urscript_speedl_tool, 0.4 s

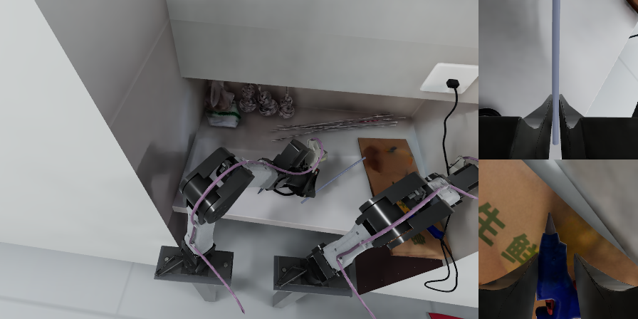R 609 819 364, 50 78 38, 66 -7 -75, 36. L 257 836 404, 80 59 9, 43 -47 -77, 6. Camera 896, 2 84 54, 100 -2 0

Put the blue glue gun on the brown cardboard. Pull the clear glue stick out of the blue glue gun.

speedl(in_tool([-0.021, 0.000, 0.022, 0.03, 0.00, -0.01]), a=5) # right
rq_move(255) # right
speedl(in_tool([0.005, -0.001, -0.004, -0.07, 0.04, -0.25]), a=5) # left
rq_move(255) # left
